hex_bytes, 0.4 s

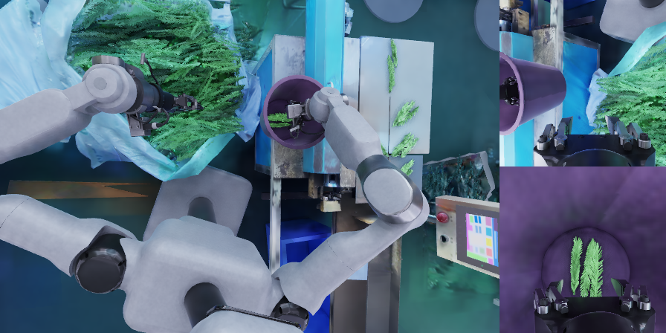R 335 1030 135, -8 100 -1, -16 -1 99, 73. L -23 823 131, 52 85 2, -85 52 -4, 49. Camera 1717, 18 98 -5, 98 -18 0

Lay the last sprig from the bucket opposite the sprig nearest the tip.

7DA804A527FF8017FD3748008008008008008006FC
